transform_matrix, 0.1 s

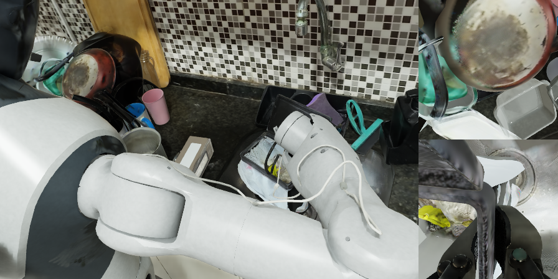R 381 -346 19, 38 13 -91, -31 -91 -26, 8. L 354 440 341, 73 -30 -61, -41 -91 -4, 121. Camera -171 -520 731, 57 46 -68, 45 -87 -21
right matrix: 0.871 -0.310 0.382 0.381 -0.384 -0.914 0.133 -0.346 0.308 -0.263 -0.914 0.019; gripper: 0.008
left matrix: 0.544 -0.406 0.734 0.354 -0.274 -0.913 -0.302 0.440 0.793 -0.036 -0.608 0.341; gripper: 0.121

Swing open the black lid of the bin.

right matrix: 0.876 -0.316 0.363 0.384 -0.388 -0.910 0.145 -0.344 0.285 -0.268 -0.920 0.018; gripper: 0.000
